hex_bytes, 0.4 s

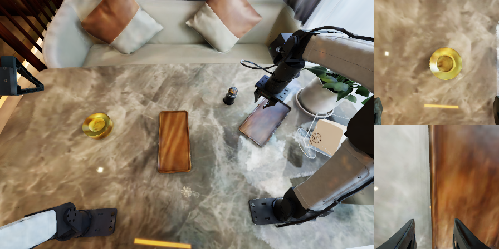R 298 470 328, 0 100 -2, 73 -1 -68, 35. L -358 253 207, -1 90 44, 100 -2 6, 98. Camera 544, 3 90 44, 100 -3 0

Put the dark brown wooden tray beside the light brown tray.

80A80C936807807800A2F800800800800800800000
